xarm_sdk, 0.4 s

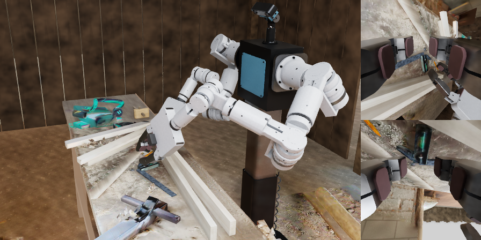R 565 -70 76, 60 20 -77, -32 95 0, 65. L 665 143 173, 28 -68 -68, 2 -71 71, 41. Camera 1034 1613 878, -32 -88 -34, -94 34 0
right.set_servo_cartesian([565.2, -69.7, 76.4, -179.7, 39.3, -160.9])
right.set_gripper_position(550)
left.set_servo_cartesian([664.6, 142.8, 173.2, 133.9, -10.7, 12.3])
left.set_gripper_position(339)

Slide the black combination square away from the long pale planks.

right.set_servo_cartesian([565.2, -69.7, 76.4, -179.8, 39.3, -160.9])
right.set_gripper_position(562)
left.set_servo_cartesian([664.6, 142.8, 173.1, 133.8, -10.7, 12.2])
left.set_gripper_position(337)
